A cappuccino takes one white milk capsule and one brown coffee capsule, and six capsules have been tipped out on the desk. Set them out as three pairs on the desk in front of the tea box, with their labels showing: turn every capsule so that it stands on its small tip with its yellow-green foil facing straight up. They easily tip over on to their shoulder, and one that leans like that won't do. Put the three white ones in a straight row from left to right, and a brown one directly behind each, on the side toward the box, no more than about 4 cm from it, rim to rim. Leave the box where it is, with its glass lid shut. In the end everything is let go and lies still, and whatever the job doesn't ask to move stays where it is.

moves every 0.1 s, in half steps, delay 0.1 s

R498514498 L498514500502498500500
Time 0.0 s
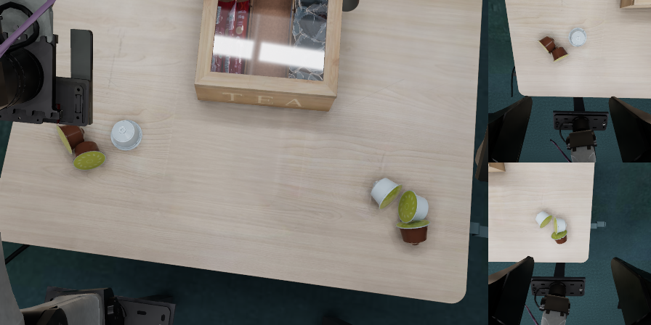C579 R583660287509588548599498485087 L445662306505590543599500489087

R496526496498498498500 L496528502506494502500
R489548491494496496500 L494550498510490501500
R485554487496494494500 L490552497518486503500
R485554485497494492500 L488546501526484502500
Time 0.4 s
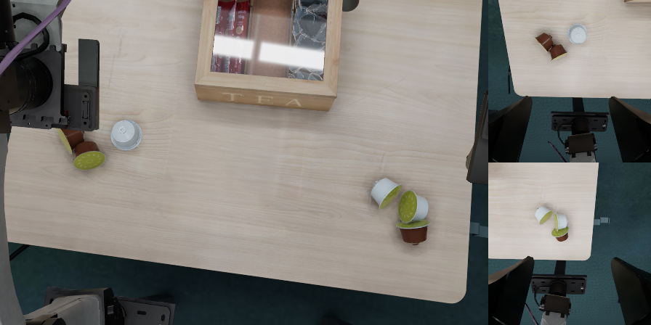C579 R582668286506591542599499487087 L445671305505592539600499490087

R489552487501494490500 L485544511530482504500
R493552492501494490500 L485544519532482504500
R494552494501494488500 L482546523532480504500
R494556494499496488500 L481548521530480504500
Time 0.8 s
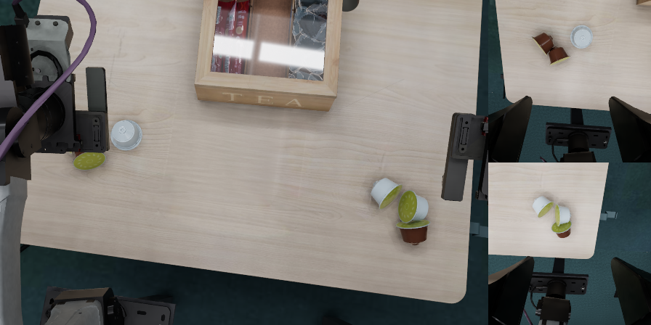C579 R579679282506593537600498490087 L444683302501589545600500496087

R491560493499494488500 L481550519530478504500
R491564489499496490500 L479552516528478504500
R491564489497496490500 L479554514528478504500
R491564491497496490500 L479552514528478504500
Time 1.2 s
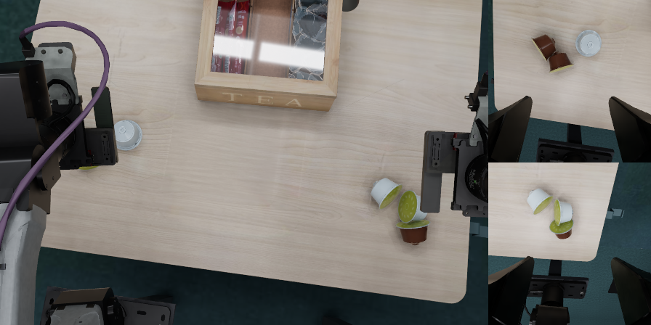C579 R576692280506595532600495495087 L442696301496586551600502504087

R491566493497496490500 L477552514528478504500
R491566489497496492500 L479544514528476504500
R489564487497498492500 L479536514528476504500
R491554489497498492500 L481522515528476504500
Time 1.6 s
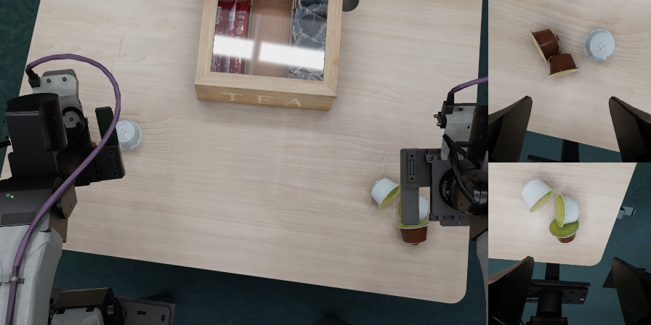C579 R574705277507597525600493500087 L441710299491583555599503513087

R491548489495498492500 L483514517526478504500
R498526496497500492500 L487498519522484502500
R500522494495500492495 L489494519522484502494
R499526492491498493495 L491496515522484502494
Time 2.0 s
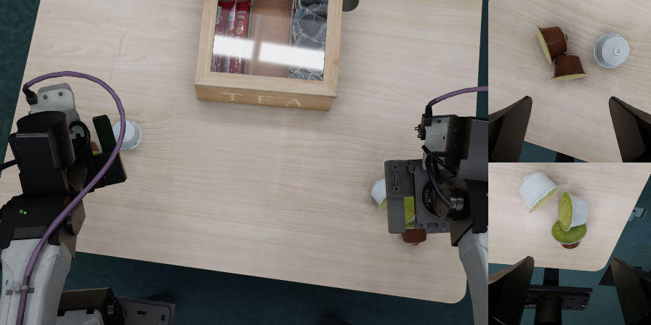C579 R572712275508597523600491503086 L439715298485579559598503522086

R499532486485498493491 L493500511520482503492
R499532482483496493494 L495500508520482503500
R499526484483496493491 L495498510520482505494
R499522486483496493494 L493498511520482505500
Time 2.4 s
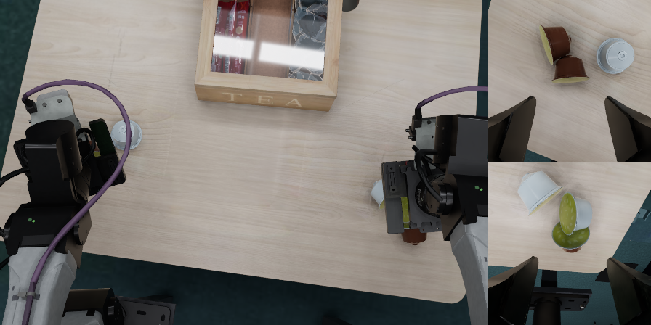C579 R571716274509598518599490506076 L438718298480577561596502528077

R501522486483494493491 L491496511518484503500
R501520486483494493494 L491496511518486503500
R501518486485494493500 L493492511516490503500
R501518486485494493500 L495486512514492503500
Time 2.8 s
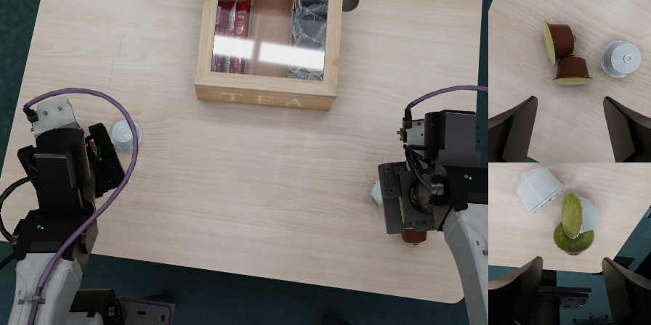C579 R570719274510599512599489509067 L438721297476574563594502533074

R503512486489496493500 L495482512512494501500
R505508488492498495500 L495482512512496501500
R505504488494498494500 L497484510510496501500
R505504486494498494500 L497484510510496501500
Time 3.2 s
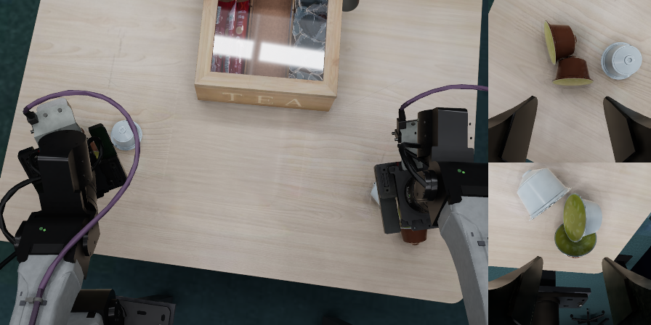C579 R570721274510599510599489511067 L438720298475573564594502535074

R505504486494498494500 L497488508508496501500
R505504486494498494500 L498492506
R503504488494498496500 L500496502
R501502490
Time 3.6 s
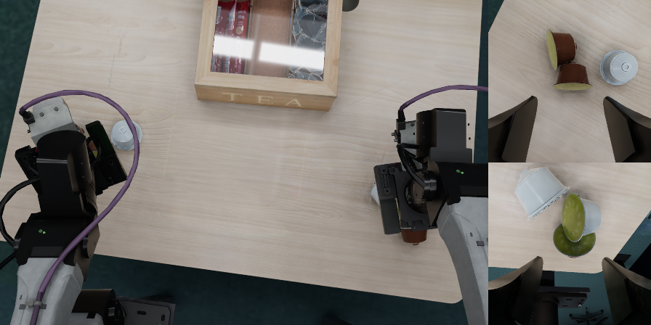C579 R570721273512599510599487511067 L437719299473570566593501536074

R501502492
R499502492
R500500494
R500500494
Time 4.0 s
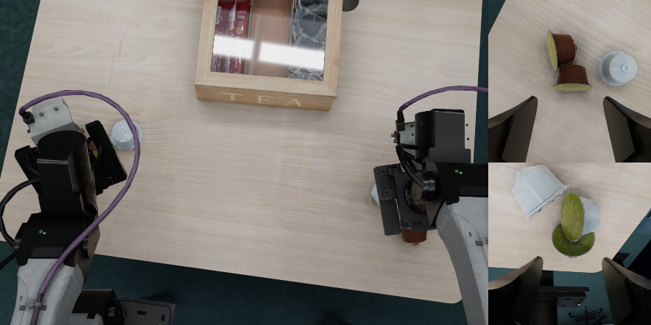C579 R571721273512599509598486512067 L437718299473570566593501537074

R500500494
R500498496
R500498494
R500498496
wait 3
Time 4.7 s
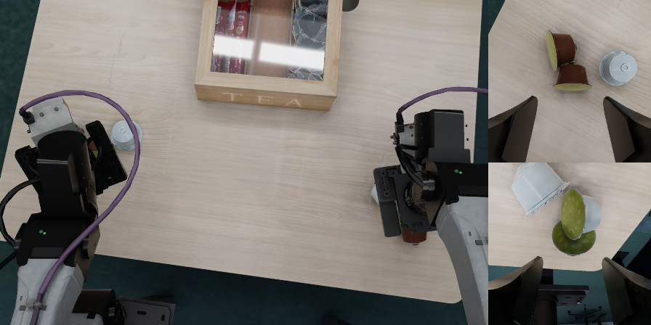C579 R571721272512599508598487512067 L437718299473570566593501536074

hold
hold
L499512508502500500500
L497522518504500500500
L498536522
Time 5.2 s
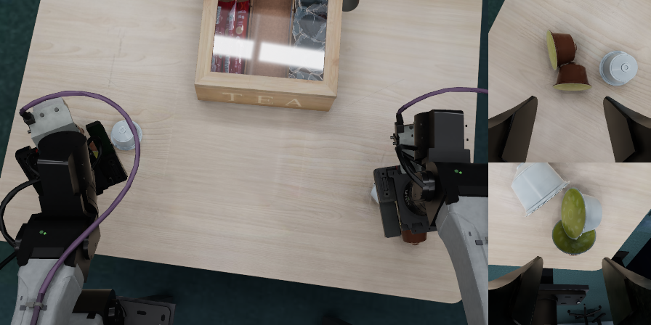C579 R571721272512599508598487512067 L437719299473570566593501536074

L496540524
L496534526506502500500
L496528528508502499500
L496526524506502500500
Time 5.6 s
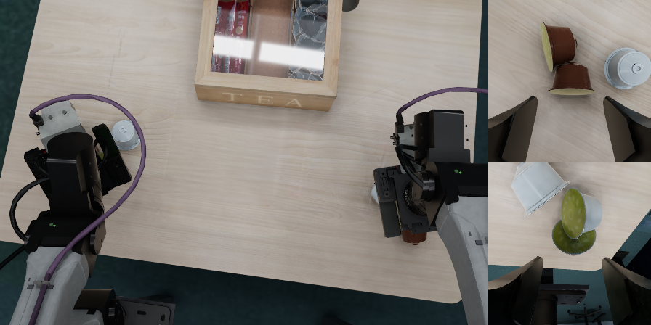C579 R571721272512599508598487512067 L437727300473571565593502536074

L495528518
L497516516
L499506514
L499496516
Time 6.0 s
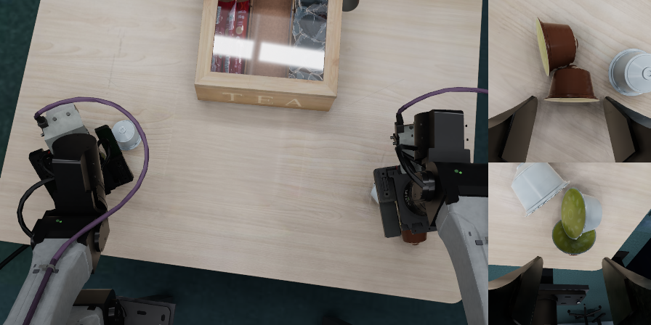C579 R571721272512599508598487512067 L437732301473571565593502537074

L499498510
L498500506
L498502504
L500502504498502500460
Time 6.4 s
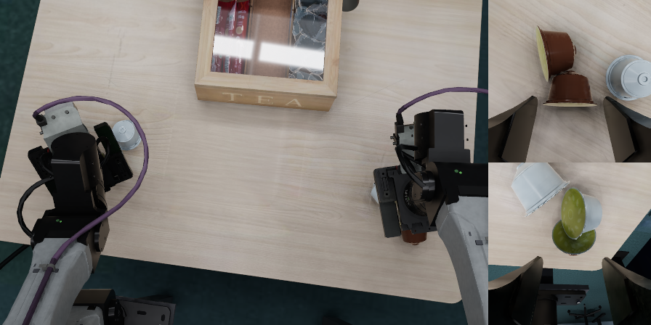C579 R571721272512599508598487512067 L437731302472569567593501537074

L502502502498502500460
L502500502498502500460
L502498502498502498460
L506488496498500498460
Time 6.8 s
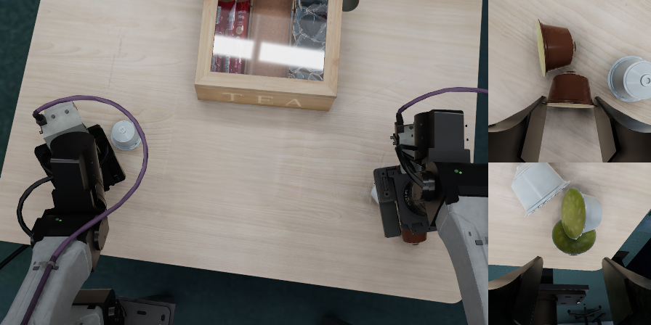C579 R571721272512599508598487512067 L436731302472569566593502537052

L509476489496500498460
L529462482489492491490
L545448481485482483490
L563448483480474473490
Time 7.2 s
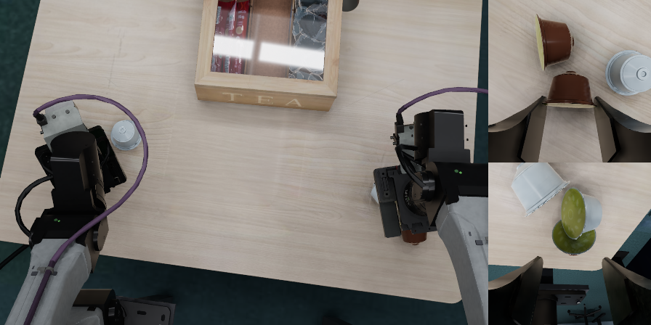C579 R571721272512599508598487512067 L439729301475572565593501536052

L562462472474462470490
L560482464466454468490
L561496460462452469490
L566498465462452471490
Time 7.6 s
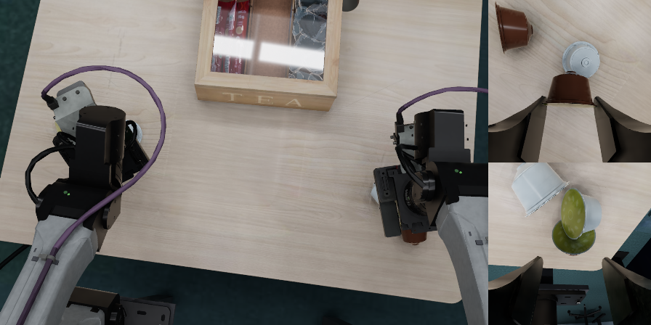C579 R571721272512599508598487512067 L451722302481581556588489545043

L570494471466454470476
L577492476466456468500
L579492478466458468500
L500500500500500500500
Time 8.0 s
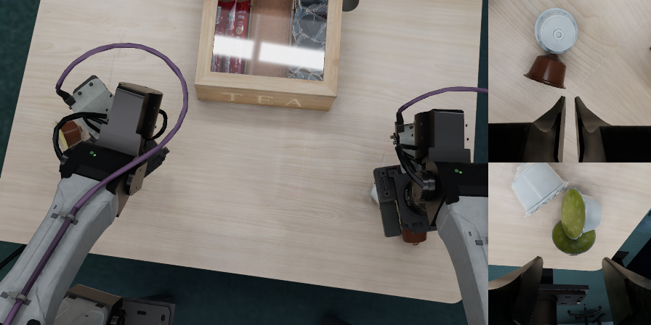C579 R571721272512599508598487512067 L464721302486590541577484562010

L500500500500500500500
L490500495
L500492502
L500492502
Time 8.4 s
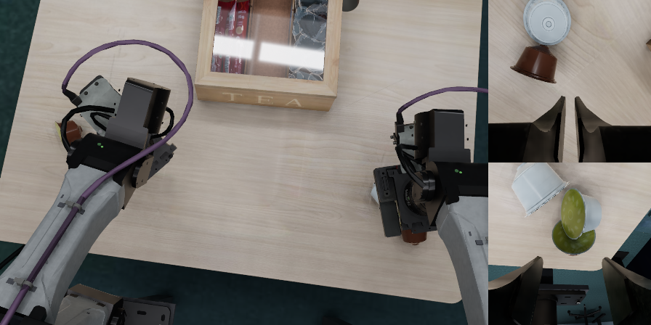C579 R571721272512599508598487512067 L465722302488592538576483563010

R502510504 L500478498500498502540
R503520508502500500500 L498466494498498502540
R505530508 L491448489500498502540
R505538510 L485434481500500504518
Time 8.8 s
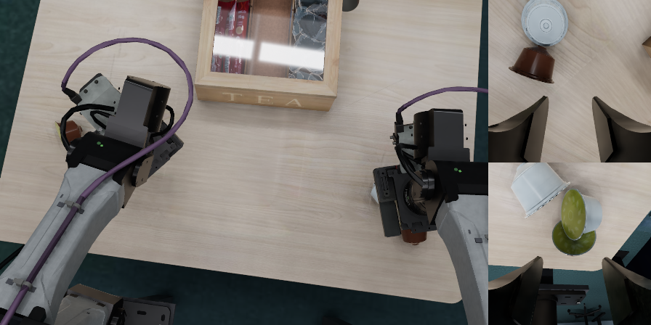C579 R571722273512599507598487512067 L466721303489591539576482563052

R506542506502502500500 L476448476505506512512
R506546502 L466466478509514517500
R506544502 L461488481514520527500
R506540502 L456504479515524535500
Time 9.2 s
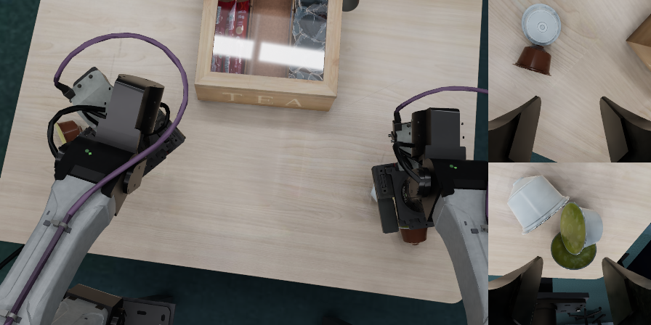C579 R571726274512599508598487512067 L465714302490589545579480558067

R506538500 L461508485519526539506
R508536497 L466502494525528538506
R506536496 L474498498527528536507
R506536494 L474496502528526534500
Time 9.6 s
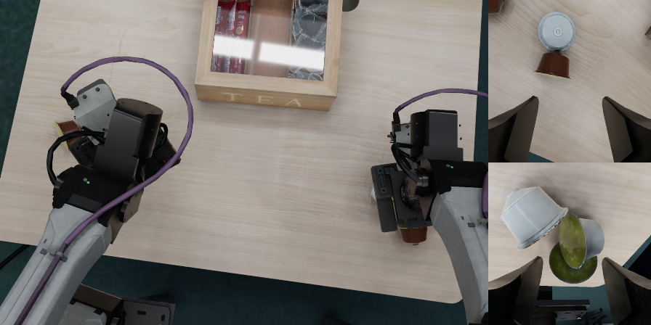C579 R572729275513599508598487511067 L461717299485584553589488545073

R504530494 L476494504526524532505
R504522494 L476494504526522532500
R504518494 L478494504522518527500
R503516492 L478494502520514523500
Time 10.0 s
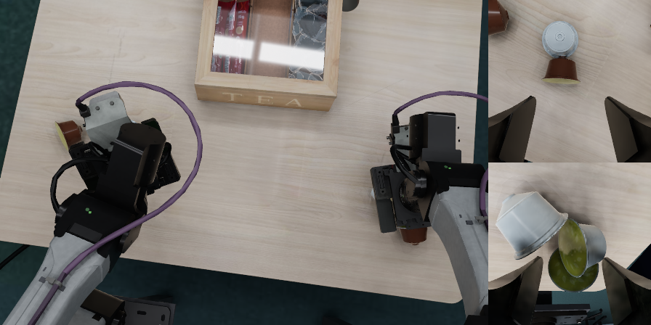C579 R572731275513599508598486512067 L459718298483576563595496530078

R503516490 L480492503515506517500
R503516490 L484490505511502513500
R503512492498502500460 L488488505509500509500
R502506498498500500460 L490490503507498508500
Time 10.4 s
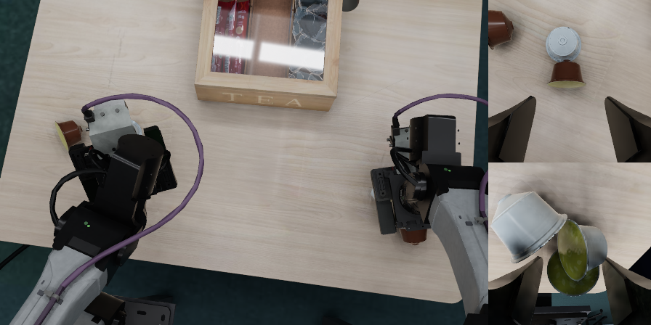C579 R572733274513599508598487511060 L458718298483572568597500524078

R500504500500500500460 L490492501506496506500
R500504500500500500460 L490492501506496506500
R493492490498500500460 L492494501506496504500
R489480481 L494496500
